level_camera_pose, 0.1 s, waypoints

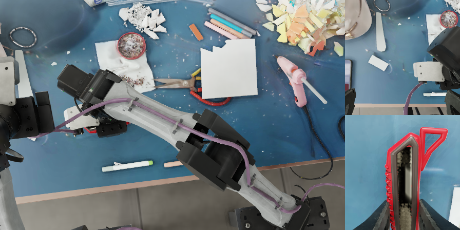R -148 1009 204, -9 99 -6, -22 4 98, 27. L -274 748 178, -5 89 46, 99 -1 12, 90. Camera 1056, 0 98 21, 100 0 0
R463752301491599494478504598027 L431687295495589546599499512090

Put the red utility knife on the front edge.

R462746301488599496477501597000
